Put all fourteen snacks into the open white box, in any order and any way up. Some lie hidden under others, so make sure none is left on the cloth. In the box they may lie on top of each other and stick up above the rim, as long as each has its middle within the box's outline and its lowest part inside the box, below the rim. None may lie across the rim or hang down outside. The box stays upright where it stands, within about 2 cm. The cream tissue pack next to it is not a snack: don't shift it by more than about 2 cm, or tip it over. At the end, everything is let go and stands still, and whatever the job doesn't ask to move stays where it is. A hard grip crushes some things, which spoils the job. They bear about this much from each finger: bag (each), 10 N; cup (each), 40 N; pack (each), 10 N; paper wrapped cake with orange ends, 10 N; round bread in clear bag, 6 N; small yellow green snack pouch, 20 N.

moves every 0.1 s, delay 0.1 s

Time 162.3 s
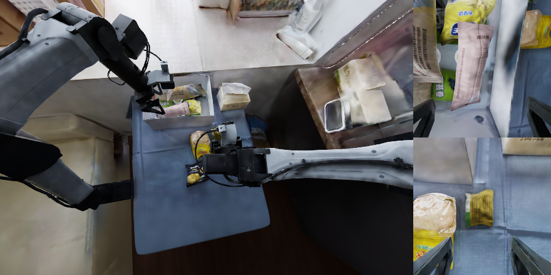C578 R526623277491582556598498519063 L466608311535593487523478405097

L495481499504496498500
L497482500504496498500
L499484499504497498500
L499484499503497499500
L499483499503497499500
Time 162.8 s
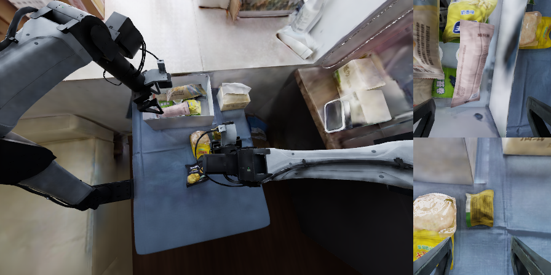C578 R525623277490582556598498519063 L465607310536593489525479405097

L499483500503497499500
L499484500503498499500
L499489500
L499495501
L500498501
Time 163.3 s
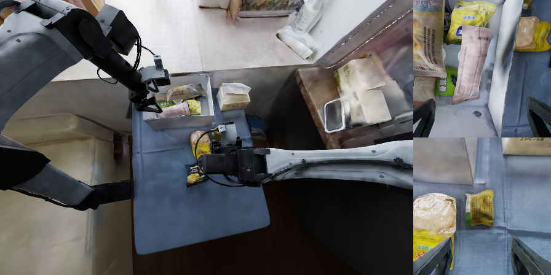C578 R525623277490582556598498519063 L465603310538592492527481405097

L500498501
L500498502
L500499502
hold
hold
